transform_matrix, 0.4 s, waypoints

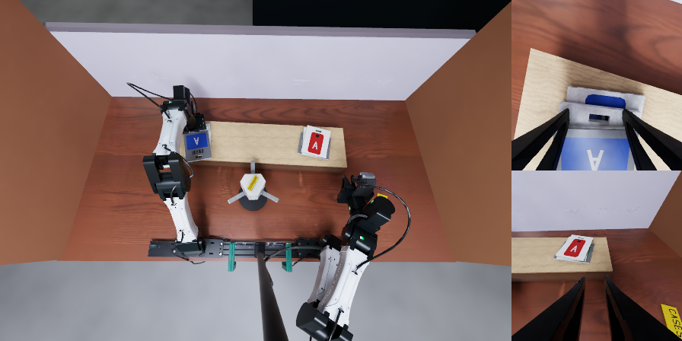R 247 -314 206, 93 -5 -37, -5 -100 1, 27. L 508 303 107, 29 6 -95, 25 -97 2, 70. Camera 23 32 896, 34 -1 -94, 1 -100 1
right matrix: 0.371 -0.046 0.928 0.247 -0.009 -0.999 -0.046 -0.314 0.929 0.008 -0.371 0.206; gripper: 0.027
left matrix: 0.923 0.247 0.294 0.508 0.241 -0.969 0.056 0.303 0.299 0.019 -0.954 0.107; gripper: 0.070

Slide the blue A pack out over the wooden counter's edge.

right matrix: 0.370 -0.044 0.928 0.247 -0.009 -0.999 -0.044 -0.314 0.929 0.008 -0.370 0.206; gripper: 0.028
left matrix: 0.914 0.323 0.248 0.491 0.313 -0.947 0.077 0.309 0.259 0.008 -0.966 0.106
